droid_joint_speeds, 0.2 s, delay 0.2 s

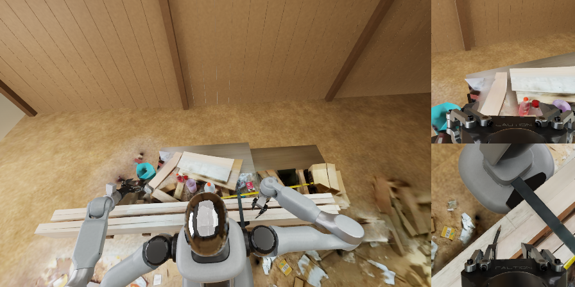R joints -150 0 107 131 -1 10 -80, 220 -284 258, -13 13 -98, 65 76 1, 41. L joints 130 -28 -104 -113 -66 35 30, 417 457 410, 75 -29 -59, -35 -94 1, 101. Camera -109 -35 1417, 62 -1 -78, -6 -100 -3

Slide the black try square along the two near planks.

[0.00, -0.48, 0.01, 0.00, -0.10, 0.19, -0.04, 0.58, 0.00, 0.00, 0.00, 0.00, 0.00, 0.00, 0.00, 0.00]
